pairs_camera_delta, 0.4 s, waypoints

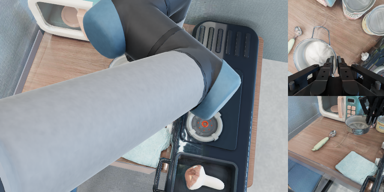R 12 -70 727, -13 42 90, 92 -29 27, 8. Camera 758, 0 -37 -93

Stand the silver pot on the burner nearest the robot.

position x=+108 y=+49 z=-34 rotation rx=+0.2 ry=-13.2 rz=-34.1 grip=-8
